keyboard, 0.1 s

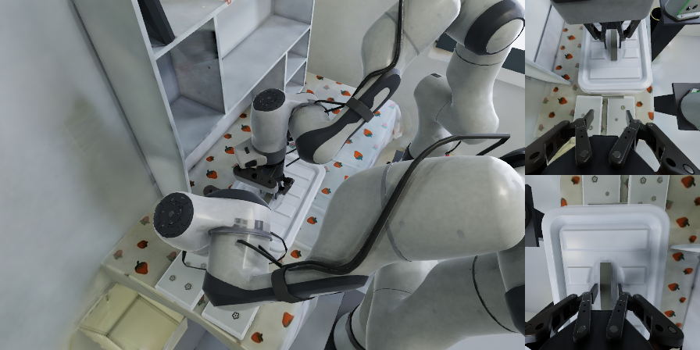R 20 810 545, 0 100 0, -90 1 44, 45. L -83 747 348, 15 94 30, 89 0 -46, 69. Camera 989, 0 80 60, 100 0 0

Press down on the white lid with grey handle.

R> d1 r13 w1 x1
